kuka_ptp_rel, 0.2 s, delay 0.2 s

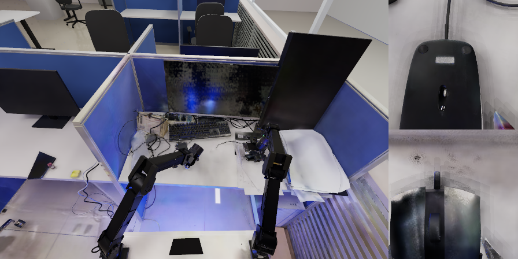R joints -16 150 139 -80 -10 -108, 482 -416 22, 0 17 -98, 100 2 1, 68. L joints -41 136 105 -36 -34 -54, 461 24 19, 57 21 -79, 34 -94 0, 88. Camera -120 -9 893, 69 -3 -72, -2 -100 3

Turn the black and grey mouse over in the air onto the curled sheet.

R: GRIP(29.9)
L: PTP_REL {A1 0.01, A2 0.00, A3 -0.02, A4 0.07, A5 0.02, A6 0.01}
